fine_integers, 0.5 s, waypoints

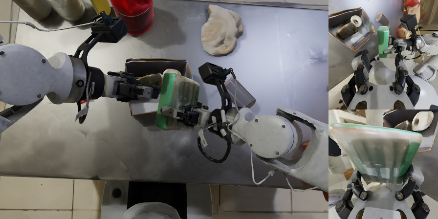R 353 -44 252, 25 71 -66, 5 -69 -72, 119. L 386 39 357, 5 -68 -73, -24 -72 65, 68. Camera 299 2 861, 9 -2 -100, 2 -100 2
35277,-4393,25166,-23082,655,-3184,11875,38614,3936,35710,23781,-2672,1811,6845

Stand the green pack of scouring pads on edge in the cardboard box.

35282,-4377,25187,-23082,651,-3189,7824,38912,-2748,28583,23775,-2725,1764,6868
